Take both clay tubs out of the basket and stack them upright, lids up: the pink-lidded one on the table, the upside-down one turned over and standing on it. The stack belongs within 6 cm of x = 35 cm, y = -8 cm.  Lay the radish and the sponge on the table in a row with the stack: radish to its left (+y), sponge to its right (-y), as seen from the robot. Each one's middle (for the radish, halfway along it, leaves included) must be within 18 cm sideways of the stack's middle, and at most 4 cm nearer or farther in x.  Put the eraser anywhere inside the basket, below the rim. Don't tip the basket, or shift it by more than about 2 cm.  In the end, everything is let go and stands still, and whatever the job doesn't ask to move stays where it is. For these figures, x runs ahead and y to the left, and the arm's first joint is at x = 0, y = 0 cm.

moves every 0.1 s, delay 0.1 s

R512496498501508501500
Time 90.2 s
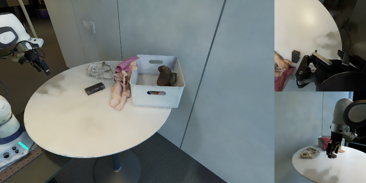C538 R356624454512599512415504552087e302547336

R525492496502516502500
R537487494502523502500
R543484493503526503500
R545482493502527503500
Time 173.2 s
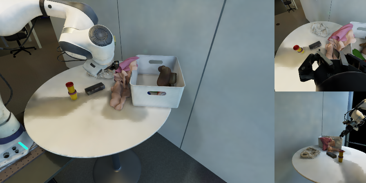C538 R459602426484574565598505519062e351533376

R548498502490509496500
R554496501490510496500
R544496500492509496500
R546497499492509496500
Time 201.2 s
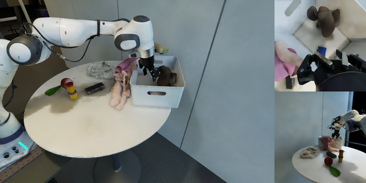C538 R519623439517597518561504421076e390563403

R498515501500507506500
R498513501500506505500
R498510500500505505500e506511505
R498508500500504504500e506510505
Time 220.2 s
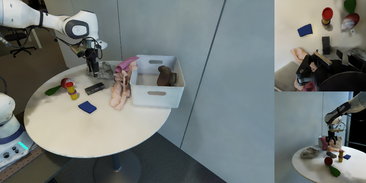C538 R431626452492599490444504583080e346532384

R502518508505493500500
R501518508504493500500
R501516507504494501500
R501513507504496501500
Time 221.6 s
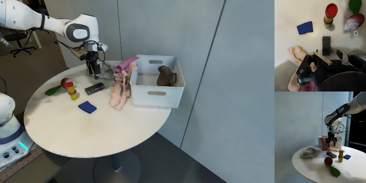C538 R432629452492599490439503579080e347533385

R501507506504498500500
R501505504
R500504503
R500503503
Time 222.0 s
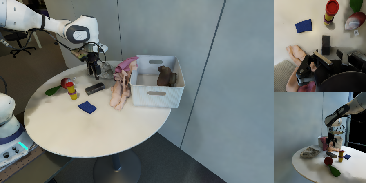C538 R432631453492599492437502578080e347533385

R500502503
R500502503
R500502503
R500502503
R500502502
R500502502
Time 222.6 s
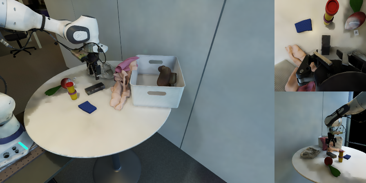C538 R432631453492599493437501578080e347533385

hold
hold
hold
R497514500
R494527499
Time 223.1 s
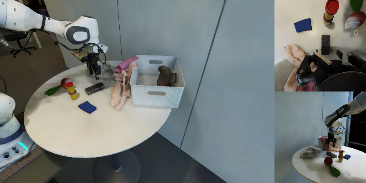C538 R432631454492599493437500578080e347533385

R493536497
R493538497
R495528498
R497523498
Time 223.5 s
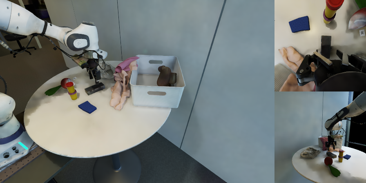C538 R430641453492599494437500578080e347533386

R499518499
R499517499
R500512499
R500511499
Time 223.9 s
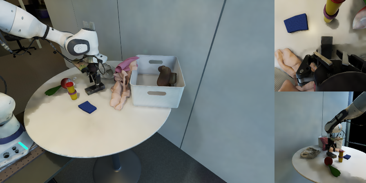C538 R429647453492599493437500578080e348533388

R500510499
R500510499
R500510499
R500511499
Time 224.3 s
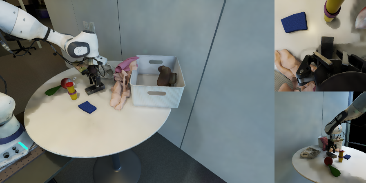C538 R429650453492600494437500578080e348533389

R500510499
R501507500
R501504500
R501502500
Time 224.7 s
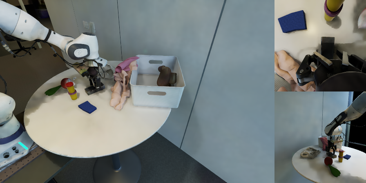C538 R428652452492599493437500578080e348534390

hold
R501501500500500500460
R501501500500500500460
R501501500500500501460
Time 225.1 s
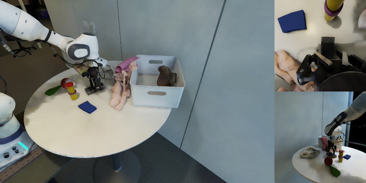C538 R428652453493600493437500578072e348534390

R501501500500500501460
R501501499500500500460
R502501499499500500460
R502501499499500500460
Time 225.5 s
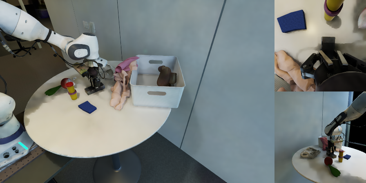C538 R428652453492600494437500578047e348534390

R501501499499500500460
R501501499499500500460
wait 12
R502477499
R502454499499499500490
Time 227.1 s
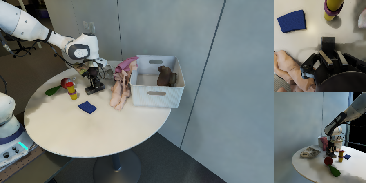C538 R429652453492599494437500578047e348534390

R506436495500493500490
R508424492502488500490
R509421486503481500490
R511422482504477500490
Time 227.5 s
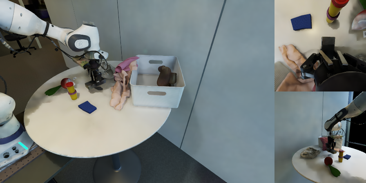C538 R432638453493599492431501573047e348533387

R513426479503474500490
R515429478503473500490
R519436478502473500490
R524442479502473499490
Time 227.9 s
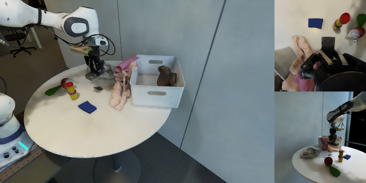C538 R437618448495600493415500553047e346532381

R531450479502473499490
R536456478501473499490
R541466479500474500490
R544474482500475500490
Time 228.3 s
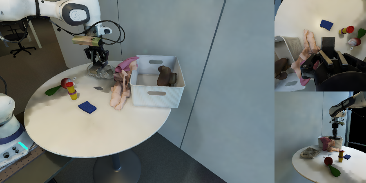C538 R446604443499600495404500528047e347532381

R537483488500481501490
R539488491499482500490
R541491491499482500490
R541491491500483500490
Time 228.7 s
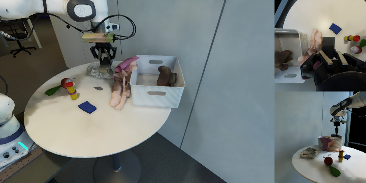C538 R458600438501600495400501506047e351534387

R544491490500482501490
R546490489500481501490
R544490490500482500490
R546490490500482499490
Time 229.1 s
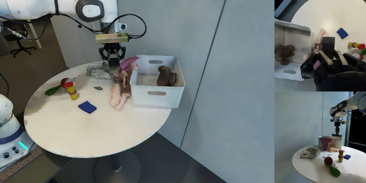C538 R471600435502600495401501488047e357537396

R547490491500481499490
R542490493500483499490
R544491495501482497490
R546492498501481496490
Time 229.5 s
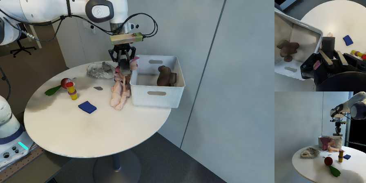C538 R484599431504600494405502470047e366543402

R539492500501484496490
R542493502501483494490
R545494504501482492490
R539493506502485492490
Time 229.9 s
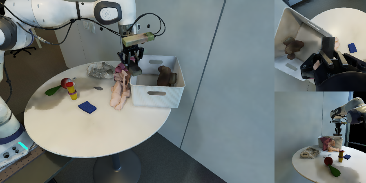C538 R496600430509599495411505454047e374549405

R543495507503484490490
R546496509503483488490
R538494508503485489490
R536500508503484491490
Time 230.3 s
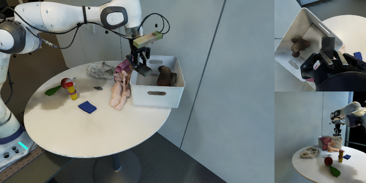C538 R507602431518598497421512440047e379554406

R535505509502482491490
R531516508501479494490
R526526507500477497490
R518519506500483499490
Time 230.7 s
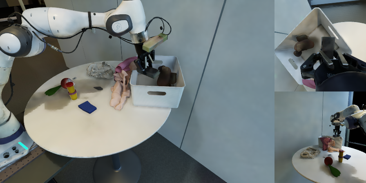C538 R516608432523597499434515426047e383558406

R513521505500484501490
R509523505499484502490
R506520506499485502490
R505525505499484503490
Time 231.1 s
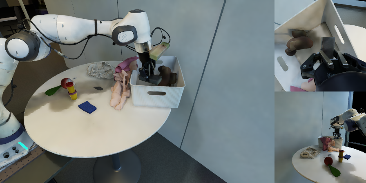C538 R519620432520598499447510416047e388562406

R505528505498482504490
R505524504498484504490
R505526503498485504490
R505528502498486504490
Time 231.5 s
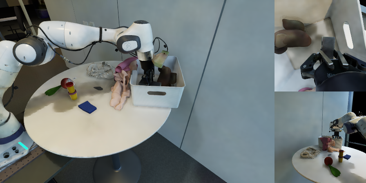C538 R520632432515599498461504408047e392568407

R504526502498488504490
R504523502499492503490e514515491
R504518502500495502490e511511490
R505512501501497501490
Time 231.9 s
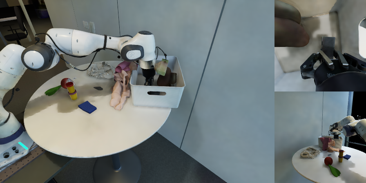C538 R520644432510599496472500404047e396573407

R506506500
R507502501
R507499503
R506497504
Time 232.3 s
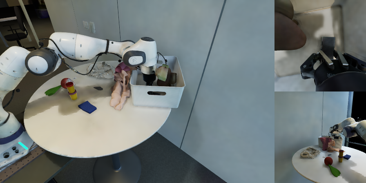C538 R520651431508600497472499404047e398576405

R505499504
R505501503e503500493
R504504503e503500492
R503505503
